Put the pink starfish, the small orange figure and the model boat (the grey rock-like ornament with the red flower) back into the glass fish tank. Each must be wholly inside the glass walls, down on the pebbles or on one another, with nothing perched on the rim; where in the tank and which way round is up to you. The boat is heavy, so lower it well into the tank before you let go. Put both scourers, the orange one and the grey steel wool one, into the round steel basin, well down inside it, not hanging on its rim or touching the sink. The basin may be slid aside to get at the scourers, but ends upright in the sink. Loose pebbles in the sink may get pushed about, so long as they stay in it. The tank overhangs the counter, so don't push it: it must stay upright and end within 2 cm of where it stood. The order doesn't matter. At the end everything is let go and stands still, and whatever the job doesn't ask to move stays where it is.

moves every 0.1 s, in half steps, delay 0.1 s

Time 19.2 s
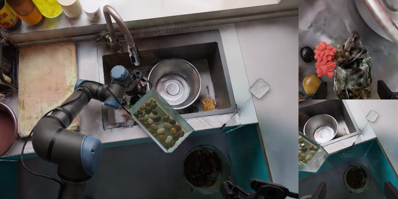C575 R570704242511588546597500477088 L484850346524597494567479429080

L492480510527536513500
L496488506512518507500
L500492504
L500494502
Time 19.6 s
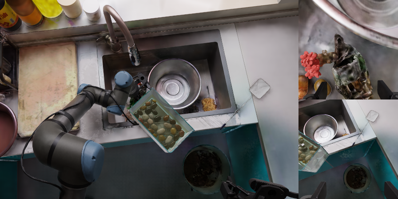C575 R570704242511588546597500477088 L483848347518598502556491417080

L500494502
L500494502
L500494502
L500494502
L500496502
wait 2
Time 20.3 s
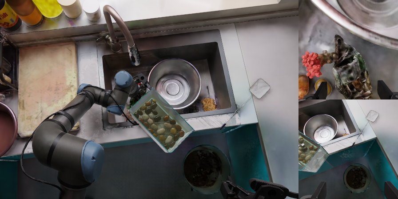C575 R570704242511588546597500477088 L483847347518598502556491417080

hold
L500500502500500498460
L500500502500500498460
L500500502500500500460
L498500500500498500460
